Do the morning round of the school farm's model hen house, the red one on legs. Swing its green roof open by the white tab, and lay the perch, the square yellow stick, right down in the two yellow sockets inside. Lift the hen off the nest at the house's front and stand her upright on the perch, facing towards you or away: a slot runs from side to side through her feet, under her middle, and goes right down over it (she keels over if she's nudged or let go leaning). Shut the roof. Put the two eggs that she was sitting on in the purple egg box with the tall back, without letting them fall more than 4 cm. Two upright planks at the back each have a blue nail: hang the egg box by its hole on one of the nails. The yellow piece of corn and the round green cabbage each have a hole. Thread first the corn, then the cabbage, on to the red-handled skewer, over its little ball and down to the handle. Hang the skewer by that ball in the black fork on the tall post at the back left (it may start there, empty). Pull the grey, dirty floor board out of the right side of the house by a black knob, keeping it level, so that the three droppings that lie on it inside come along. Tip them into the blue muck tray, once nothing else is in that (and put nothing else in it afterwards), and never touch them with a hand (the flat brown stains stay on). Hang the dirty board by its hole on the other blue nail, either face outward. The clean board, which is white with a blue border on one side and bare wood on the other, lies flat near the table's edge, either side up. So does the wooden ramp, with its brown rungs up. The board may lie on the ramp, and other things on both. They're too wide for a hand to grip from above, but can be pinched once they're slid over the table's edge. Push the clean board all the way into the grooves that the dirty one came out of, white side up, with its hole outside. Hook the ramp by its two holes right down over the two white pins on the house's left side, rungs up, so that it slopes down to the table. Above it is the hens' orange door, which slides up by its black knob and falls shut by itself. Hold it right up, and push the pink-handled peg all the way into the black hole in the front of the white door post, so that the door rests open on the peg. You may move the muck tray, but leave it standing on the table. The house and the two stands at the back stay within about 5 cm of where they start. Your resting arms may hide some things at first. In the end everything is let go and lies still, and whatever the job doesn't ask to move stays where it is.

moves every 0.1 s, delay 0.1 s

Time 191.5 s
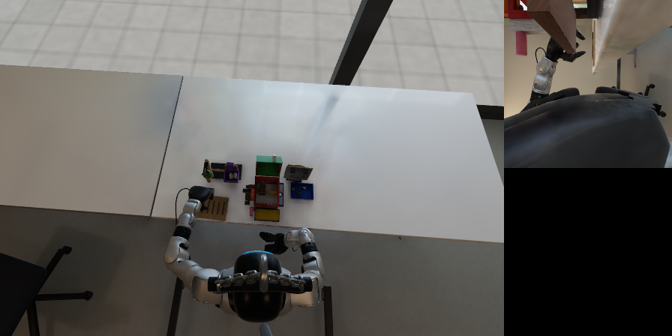C567 R512779289408495540495600501019e558740254 L457773324529595485539502592032e439726264

R503503501
R503502500
R502502500
R502502500
R502502501
R502502500
hold
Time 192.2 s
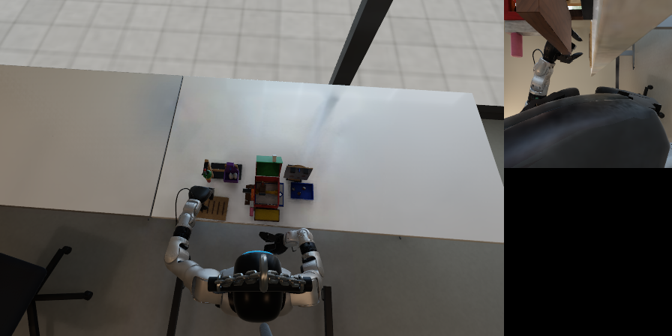C567 R512780289409496541496600500019e558741255 L457773324529595485540502592032e439726264

hold
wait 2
L500505500
L500509499
L498512499
L497511499
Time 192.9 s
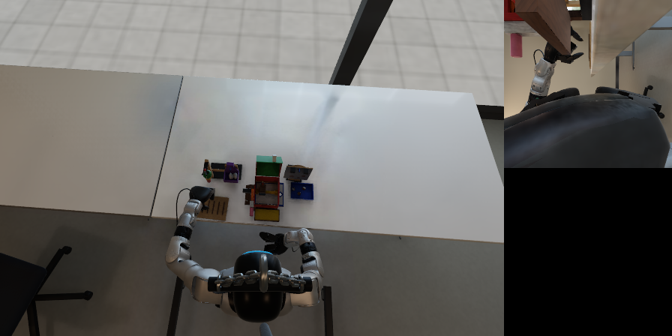C567 R512780289409496541496600500019e558741254 L458774325530594486540501592032e440727264

L498510498
L498509498
L498509499
L498509498
L498506499
